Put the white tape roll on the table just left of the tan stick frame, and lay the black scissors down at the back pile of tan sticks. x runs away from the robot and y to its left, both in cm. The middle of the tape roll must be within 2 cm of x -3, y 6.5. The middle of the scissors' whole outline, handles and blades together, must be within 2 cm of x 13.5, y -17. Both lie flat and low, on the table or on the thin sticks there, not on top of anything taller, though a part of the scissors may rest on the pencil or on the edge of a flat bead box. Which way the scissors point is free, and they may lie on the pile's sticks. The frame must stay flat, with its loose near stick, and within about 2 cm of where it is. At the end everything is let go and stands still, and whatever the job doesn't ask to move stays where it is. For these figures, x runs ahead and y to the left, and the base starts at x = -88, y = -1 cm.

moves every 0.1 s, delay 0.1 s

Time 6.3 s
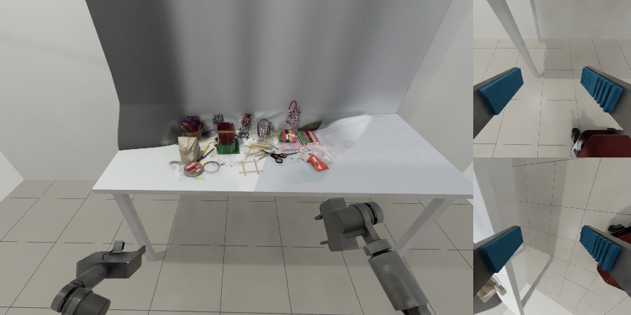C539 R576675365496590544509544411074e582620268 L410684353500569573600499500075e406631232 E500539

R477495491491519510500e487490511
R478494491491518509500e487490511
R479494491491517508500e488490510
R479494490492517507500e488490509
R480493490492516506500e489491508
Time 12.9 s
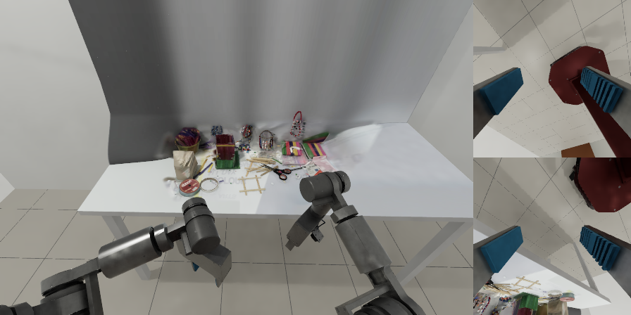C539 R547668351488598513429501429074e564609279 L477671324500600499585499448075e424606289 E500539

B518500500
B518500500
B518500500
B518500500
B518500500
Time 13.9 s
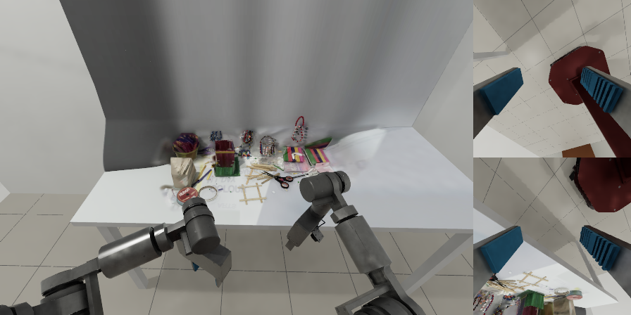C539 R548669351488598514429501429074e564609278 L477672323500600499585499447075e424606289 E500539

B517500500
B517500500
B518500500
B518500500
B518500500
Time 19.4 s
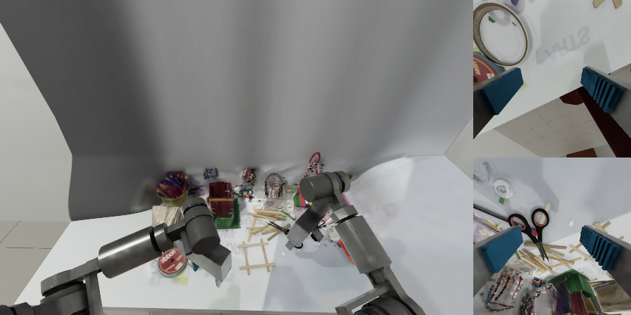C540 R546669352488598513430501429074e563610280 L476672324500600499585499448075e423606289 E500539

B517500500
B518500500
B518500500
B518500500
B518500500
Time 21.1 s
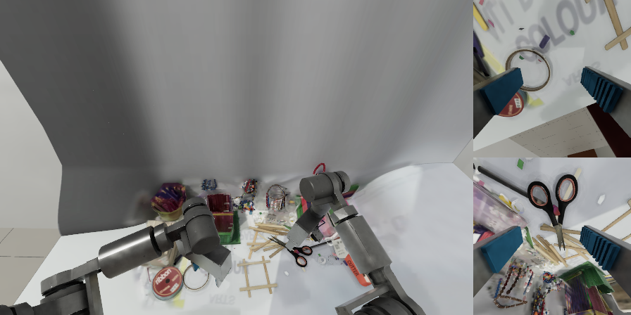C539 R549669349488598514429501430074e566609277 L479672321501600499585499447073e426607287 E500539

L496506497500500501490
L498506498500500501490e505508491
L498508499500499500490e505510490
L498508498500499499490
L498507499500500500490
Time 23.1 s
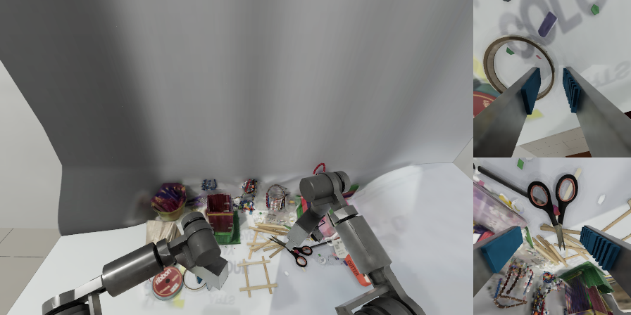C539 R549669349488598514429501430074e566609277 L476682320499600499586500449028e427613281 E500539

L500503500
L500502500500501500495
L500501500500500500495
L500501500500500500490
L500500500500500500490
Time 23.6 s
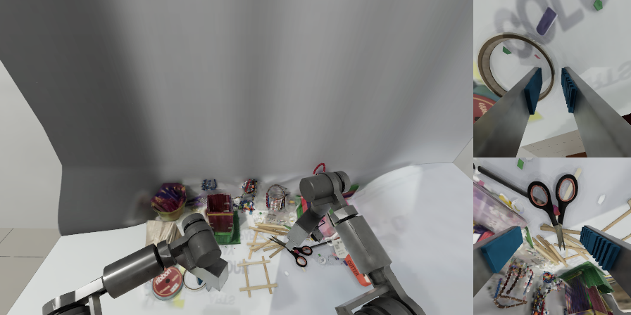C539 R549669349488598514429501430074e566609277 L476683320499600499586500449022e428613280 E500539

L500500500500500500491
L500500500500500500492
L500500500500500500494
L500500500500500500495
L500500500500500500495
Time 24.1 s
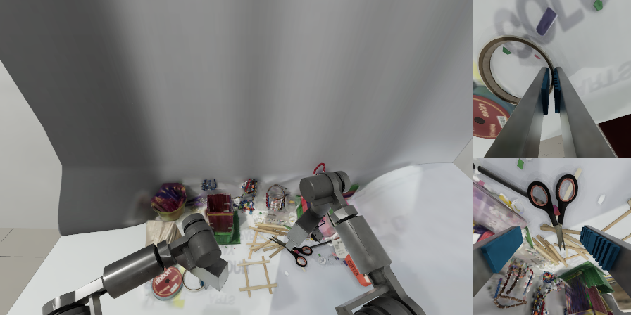C539 R549669349488598514429501430074e566609277 L476683320499600499586500449005e428613280 E500539

hold
hold
hold
L500501500500500500505
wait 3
L501495500
L501490500
L505491499
L508493498
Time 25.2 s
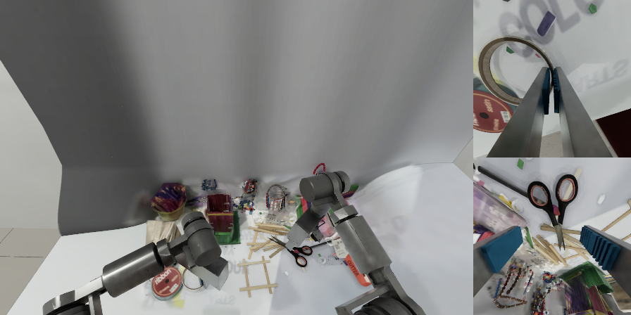C539 R549669349488598514429501430074e566609277 L477681319499600499586500449004e428613280 E500539

L510495497
L510497496
L511498496
L511499497
L511500497
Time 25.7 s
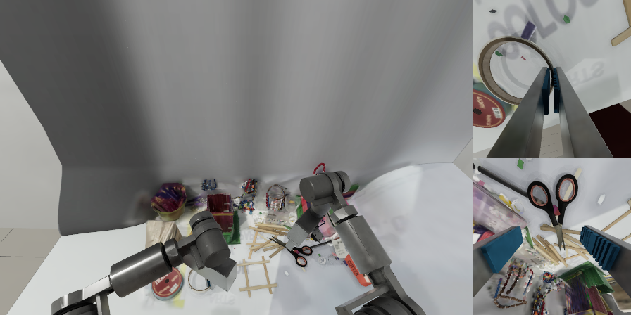C539 R549669349488598514429501430074e566609277 L482679317499600498586500449004e432611280 E500539

L512500497
L511500497
L510500497
L507500498
L506501498
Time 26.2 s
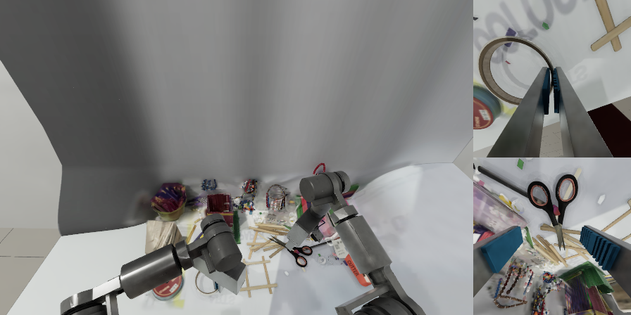C539 R549669349488598514429501430074e566609277 L488679316499600498586500449004e437610280 E500539

L507501498
L507501498
L504500499
L504501499
L505502498
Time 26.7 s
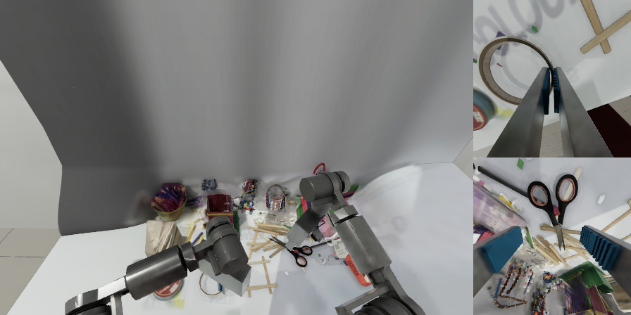C539 R549669349488598514429501430074e566609277 L491679315499600498586500449004e439609279 E500539

L505502498
L505501499
L503501499
L502502500
L502503499
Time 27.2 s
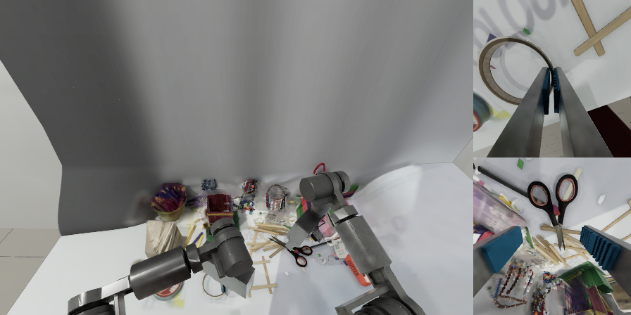C539 R549669349488598514429501430074e566609277 L493680314499600499586500449004e440608280 E500539

L503503499
L502503499
L502502500
L502503500
L502502500
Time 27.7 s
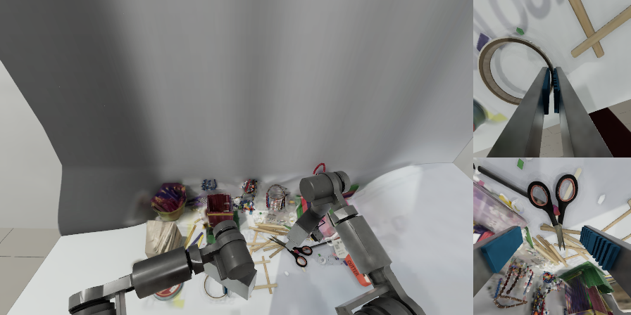C539 R549669349488598514429501430074e566609277 L494681314499600499586500449004e440607281 E500539

L501502499
L501503500
L500504500
L500504500
L500504500
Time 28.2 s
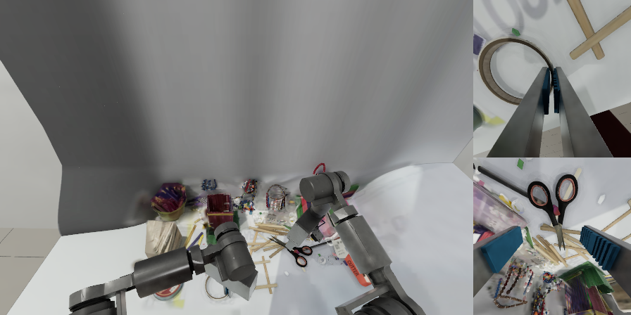C539 R549669349488598514429501430074e566609277 L495683314499600499586500449004e441607281 E500539

hold
hold
hold
hold
L500500500500500500518
L500500500500500500518
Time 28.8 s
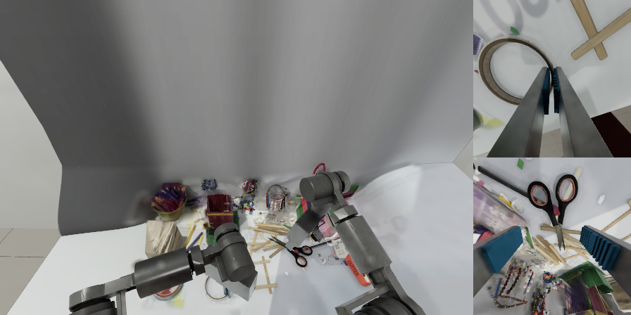C539 R549669349488598514429501430074e566609277 L495683314499600499586500449010e441607281 E500539

L500500500500500500505
hold
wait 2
L500495500
L500490500
L500488500
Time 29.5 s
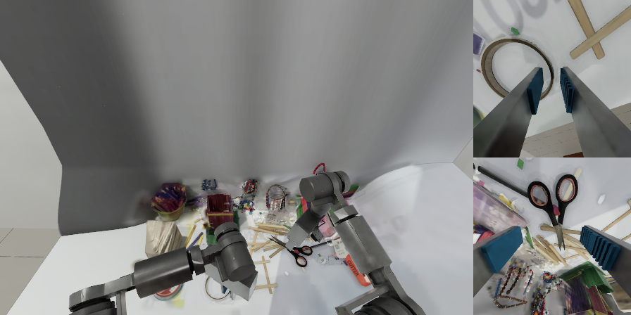C539 R549669349488598514429501430074e566609277 L495682313499600499586500449022e441607281 E500539

L500488499
L500488499
L500488499
L500488497
L500489495
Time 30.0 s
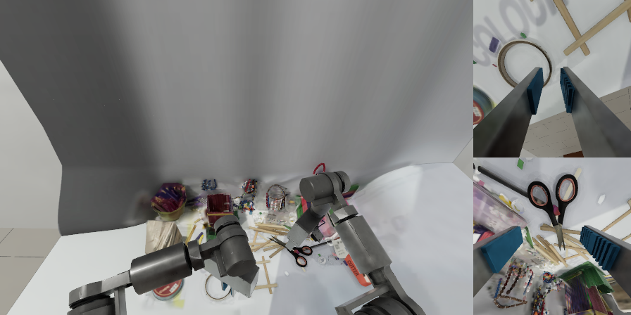C539 R549669349488598514429501430074e566609277 L495676313500600499586500449022e440606282 E500539

L500490493e501506494
L500491492e502507493
L500496495
hold
hold
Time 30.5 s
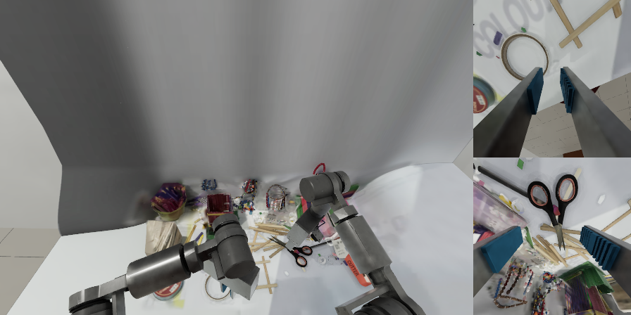C539 R549669349488598514429501430074e566609277 L495671310500600499586500449022e441607281 E500539

hold
R497505500499500500494
R494509499499499500494
R496507499500499500492
R498506500500500500488
R498509499500499500488e512503502
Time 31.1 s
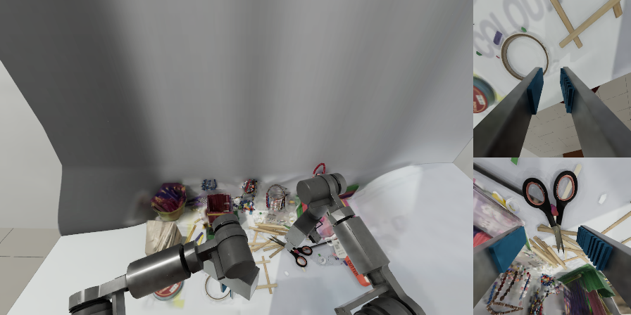C539 R548672348489599513430501429063e566609277 L495671310500600499586500449022e441607281 E500539

R498509499500499500492e515503502
R500509499499499499488
R500508500500499500488
R500507500500500500494
R499506500
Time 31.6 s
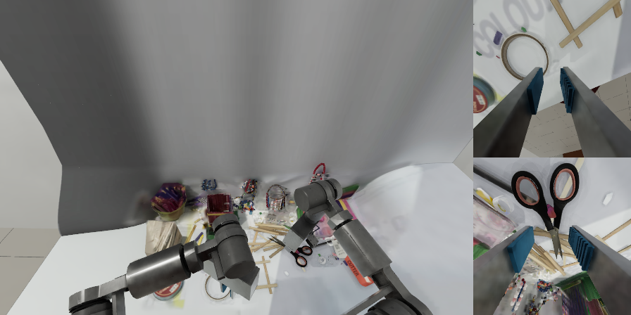C539 R547676348489599512431501428044e570610277 L495671310499600499586500449022e441607281 E500539

R499504500e511501503
R500504500e514502503
R502505500
R501504500
R500504500
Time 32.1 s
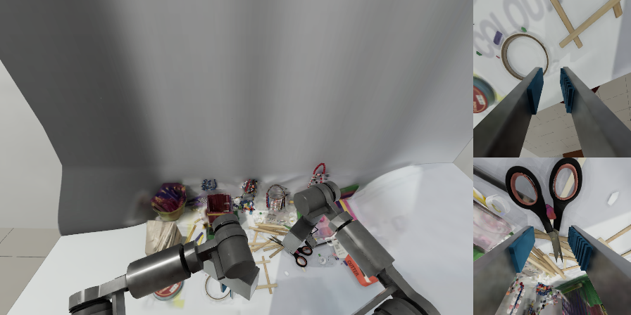C539 R547678348489599512431501428043e573611278 L495671310499600499586500449022e441607281 E500539

R500504500
R500504500e509500502
R500504500e510500503
R501503500
R500502500
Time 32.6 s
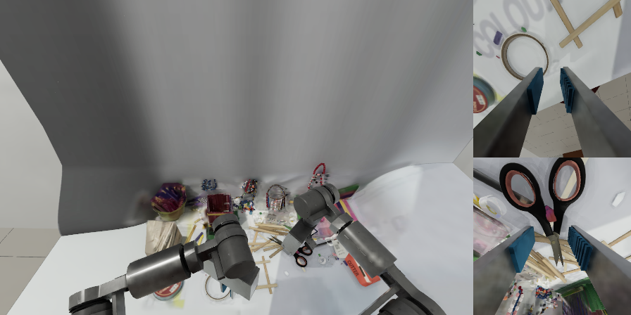C539 R547680348489599512431501428043e575611278 L495671310499600499586500449022e441607281 E500539

R500504500
R500504500
R500504500e508500502
R500504500e509499503
R502503500
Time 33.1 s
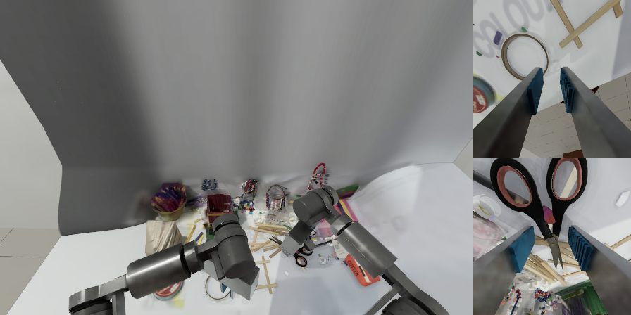C539 R546682348489599512431501428043e577611278 L495671310499600499586500449022e441607281 E500539

R501501501500499500494
R500500500500499500494
R500500500500500500488
R500500500500500500488
R500500500500500500488
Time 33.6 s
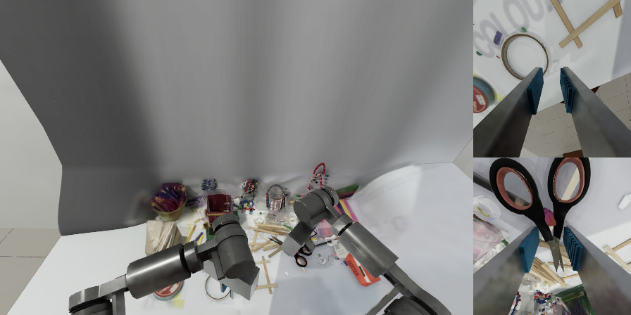C539 R547683348489599511431501427030e578611279 L495671310499600499586500449022e441607281 E500539

R500500500500500500488
R500501500500500500488
R500501500500500500494
R500500500500500500494
R500500500500500500494
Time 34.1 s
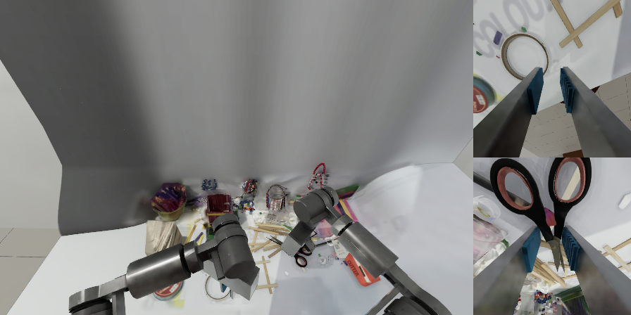C539 R547683348489599512431501427027e578611279 L495671310499600499586500449022e441607281 E500539

R500500500500500500504
hold
hold
R500496500
R500491500
R500489501500504500500
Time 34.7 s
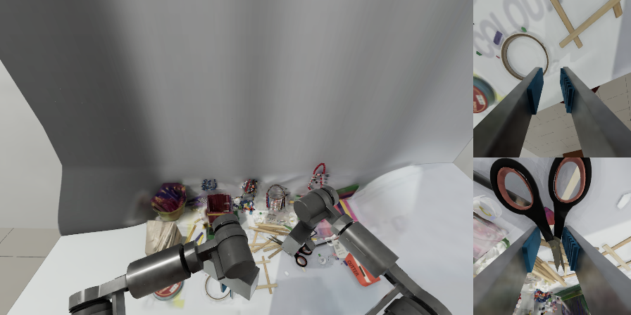C539 R547682348489599512431501427027e578610279 L495671310499600499586500449022e441607281 E500539

R500489502500507500500
R499491505500512500500
R499493508500517500500e502494506
R499495509500517500500e502493507
R499497509500515500500
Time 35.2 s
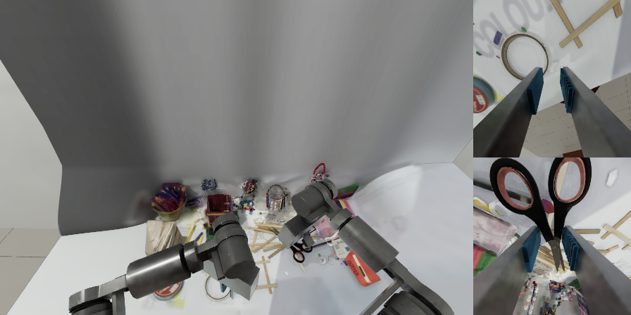C539 R546677350491599513417500445027e577609281 L495671310499600499586500449022e441607281 E500539

R499498507501509500500
R499499507501508500500
R500501507500512500500
R499500507500511500500
R499501506500510500500e499492506
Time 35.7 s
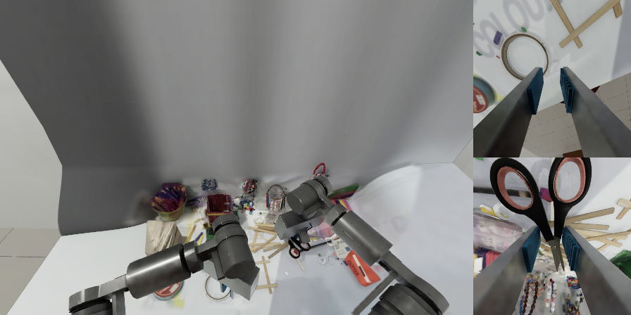C539 R547676354495599515407500464027e575606283 L495671310499600499586500449022e441607281 E500539

R499501506500509500500e500492506
R499502505500508500500
R499502505500508500500
R499501503500505500500
R499501502
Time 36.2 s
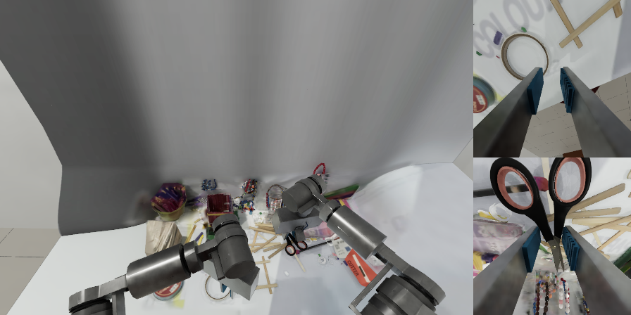C539 R546677356497599516402500480027e574602285 L495671310499600499586500449022e441607281 E500539

R500503501
R500503501500501500500
R500503501
R499504502500501500500e504496503
R499503502e504496504
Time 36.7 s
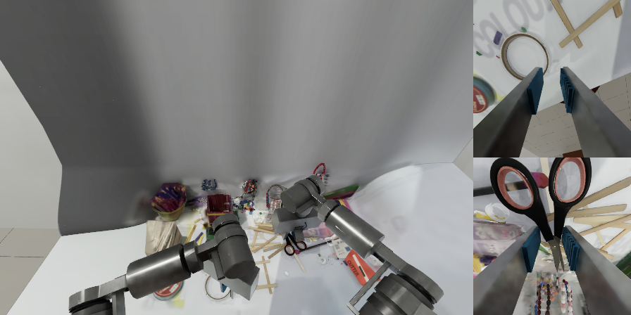C539 R546679357497599516402500482027e573601285 L495671310499600499586500449022e441607281 E500539

R501503501
R500504500
R500504500
R500503500
R500502500
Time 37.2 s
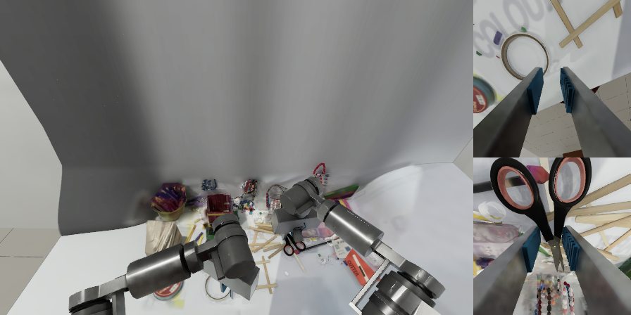C539 R546680358497599516401500483027e573600286 L495671310499600499586500449022e441607281 E500539

hold
hold
hold
hold
R500501500500501500514
R500501500500501500512
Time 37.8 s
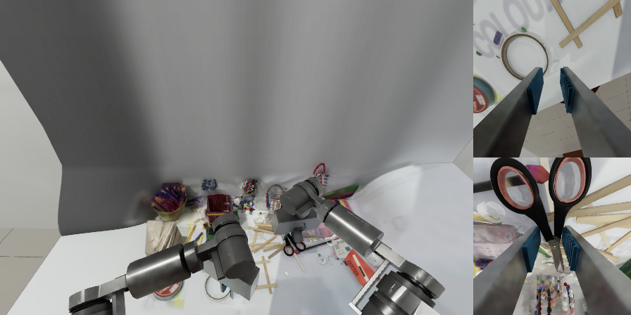C539 R546681358498599516401500483032e573600286 L495671310499600499586500449022e441607281 E500539

hold
hold
hold
hold
R500494500
R500489500
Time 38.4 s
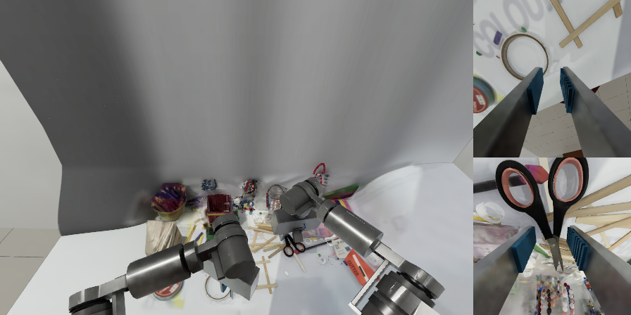C539 R546681357497599516401500483040e573600286 L495671310499600499586500449022e441607281 E500539

R500488500
R501489499
R500488499
R500488499
R501489497
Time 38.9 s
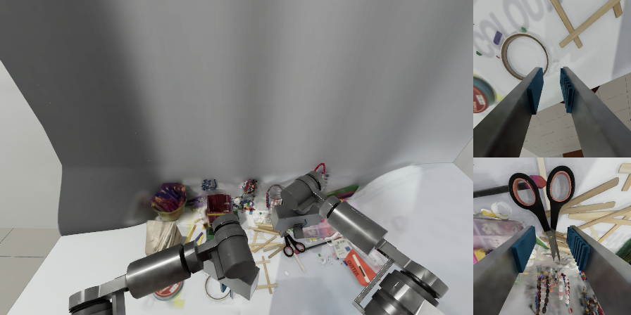C539 R545674357497599516401500483040e575600286 L495671310499600499586500449022e441607281 E500539

R501489496e511501502
R500490494e512502501
R501492491
R501496495
hold
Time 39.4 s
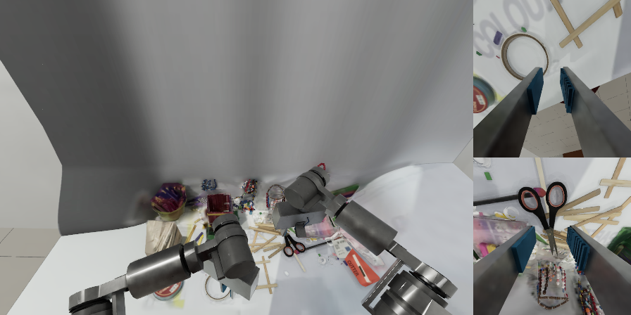C539 R545669354497599516401500483040e579601287 L495671310499600499586500449022e441607281 E500539

hold
hold
hold
hold
hold
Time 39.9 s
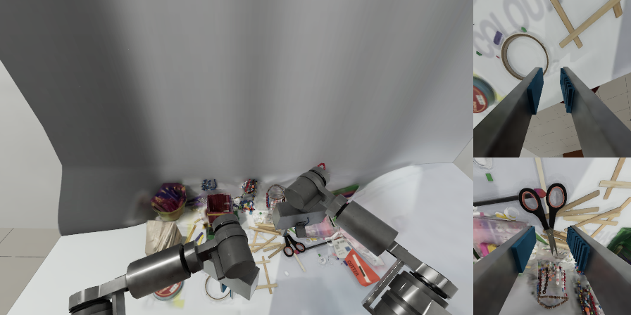C539 R545668354497599516401500483040e579601287 L495671310499600499586500449022e441607281 E500539

hold
hold
hold
hold
hold
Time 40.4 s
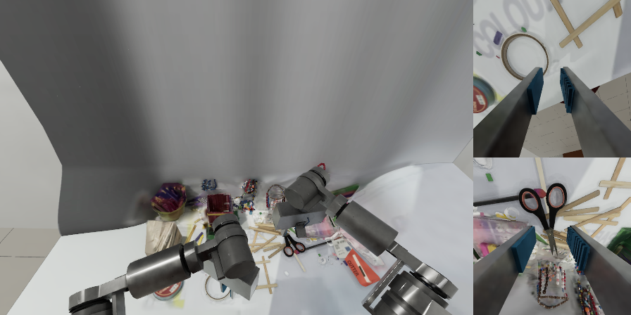C539 R545668354497599516401500483040e579601287 L495671310499600499586500449022e441607281 E500539

hold
hold
hold
hold
hold
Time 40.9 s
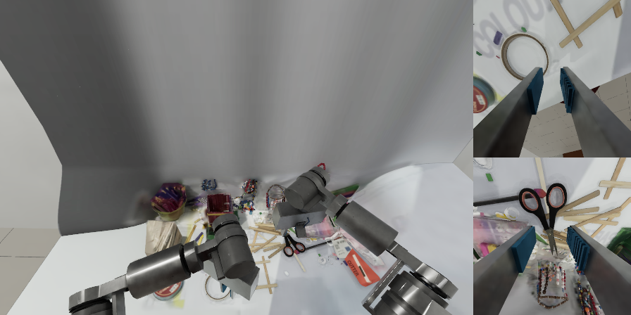C539 R545668354497599516401500483040e579601287 L495671310499600499586500449022e441607281 E500539

done
